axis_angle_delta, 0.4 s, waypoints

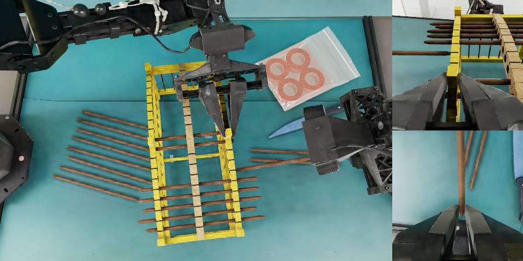R -12 -247 180, 3 1 -100, 99 16 3, 5. L 21 -45 190, -94 -14 -31, -15 99 -2, 9. Camera -135 6 694, 29 1 -96, 0 -100 -1

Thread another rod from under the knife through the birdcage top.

right position: 0.1 -0.7 0.5; rotation: 0.91 0.30 -0.29 1.7; gripper: 0.0
left position: 0.0 0.0 -1.1; rotation: 0.58 -0.79 0.18 1.3; gripper: 0.0
